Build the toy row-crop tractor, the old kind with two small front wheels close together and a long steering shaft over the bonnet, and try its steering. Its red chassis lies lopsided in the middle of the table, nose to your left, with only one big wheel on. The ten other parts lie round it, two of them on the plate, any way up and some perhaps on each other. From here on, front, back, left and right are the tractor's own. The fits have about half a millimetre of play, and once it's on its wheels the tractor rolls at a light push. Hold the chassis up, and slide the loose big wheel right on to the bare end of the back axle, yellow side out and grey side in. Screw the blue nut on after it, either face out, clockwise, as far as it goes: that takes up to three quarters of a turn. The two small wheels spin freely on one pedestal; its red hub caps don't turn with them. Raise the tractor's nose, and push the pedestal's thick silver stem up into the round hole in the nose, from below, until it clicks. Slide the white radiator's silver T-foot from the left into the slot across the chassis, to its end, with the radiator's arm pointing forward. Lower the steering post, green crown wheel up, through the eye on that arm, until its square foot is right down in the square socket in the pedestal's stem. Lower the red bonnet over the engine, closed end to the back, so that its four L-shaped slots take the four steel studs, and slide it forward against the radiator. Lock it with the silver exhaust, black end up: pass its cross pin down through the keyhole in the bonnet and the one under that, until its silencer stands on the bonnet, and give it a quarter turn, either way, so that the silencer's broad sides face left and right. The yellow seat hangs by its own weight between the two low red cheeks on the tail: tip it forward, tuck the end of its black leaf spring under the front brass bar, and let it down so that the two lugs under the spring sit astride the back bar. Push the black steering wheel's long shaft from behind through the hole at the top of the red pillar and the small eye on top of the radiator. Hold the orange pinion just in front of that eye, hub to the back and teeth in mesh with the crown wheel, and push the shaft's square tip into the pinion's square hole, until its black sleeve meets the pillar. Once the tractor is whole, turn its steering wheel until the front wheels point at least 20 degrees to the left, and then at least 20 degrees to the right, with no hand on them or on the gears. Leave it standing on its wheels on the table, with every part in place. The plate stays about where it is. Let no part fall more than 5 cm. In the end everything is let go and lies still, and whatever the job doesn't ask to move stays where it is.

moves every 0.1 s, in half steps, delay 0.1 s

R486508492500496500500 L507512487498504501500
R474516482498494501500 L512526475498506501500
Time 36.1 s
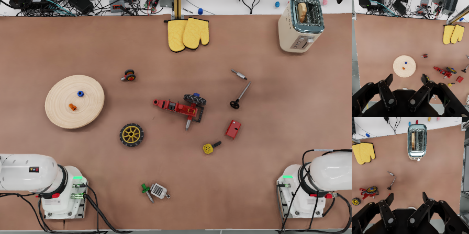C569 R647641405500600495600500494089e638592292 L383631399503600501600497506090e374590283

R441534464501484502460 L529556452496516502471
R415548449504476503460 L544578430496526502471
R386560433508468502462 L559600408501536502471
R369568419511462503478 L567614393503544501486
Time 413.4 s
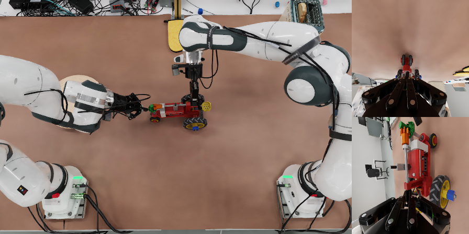C569 R519723349504565424496576565012e597630330 L465734348575566506493499600000e388593289

L506448481499502503500
L506468481
L505482484
L504492486
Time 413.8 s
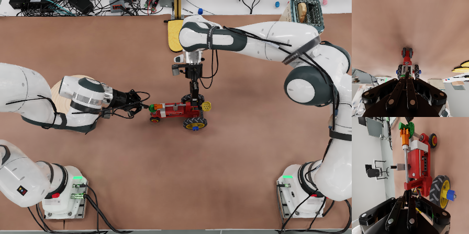C569 R519723349504565424496576565012e597630330 L467726348575566505493500600000e384591283

L502498487
L505498488
L508498489
L509498491
L509498491
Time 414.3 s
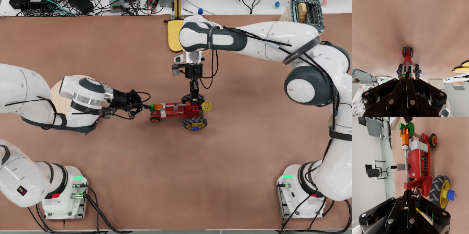C569 R519723349504565424496576565012e597630330 L467726347575566505493500600000e384591283

L507498492
L507498492
L507498492
L507498492
L507498492
L507498492
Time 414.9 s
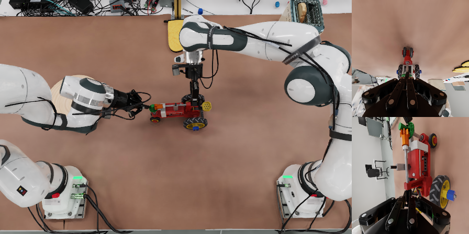C569 R519723349504565424496576565012e597629330 L468726347574567506493499600000e384590282

L505498493
L503498494
L503500494
L503500494
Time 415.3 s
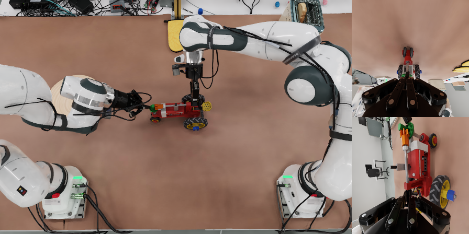C569 R520723349504565424496576565012e597629330 L468725347574567506493499600000e384590282

L503500494
L503500494
L503500494
L503500494
L503500494
L503500494
L503500494
L502500495
L500500496
L497500495
L495500496
L493500495
L491500496
L485502494
L480504493
L473518492497498499500
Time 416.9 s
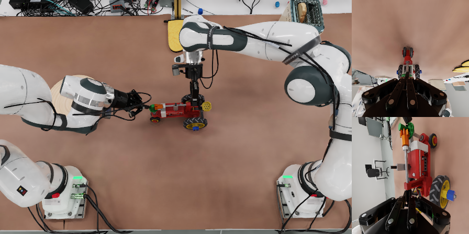C569 R519723348504565425496576565012e597629330 L467725347573568506494499600000e384590282

L465532490
L466550491
L467564493497500499500
R504500500 L473576501
